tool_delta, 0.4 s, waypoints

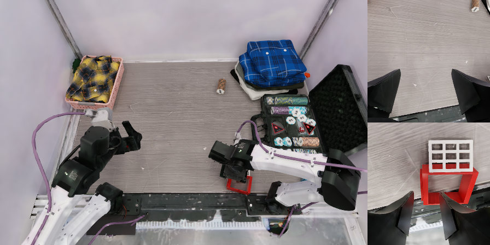R 171 902 276, 10 97 23, 96 -3 -28, 40. L -211 729 369, 19 48 86, 95 -31 -4, 89. Camera 955, -2 87 50, 100 2 0

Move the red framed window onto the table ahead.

R497497514502500500499 L500500500
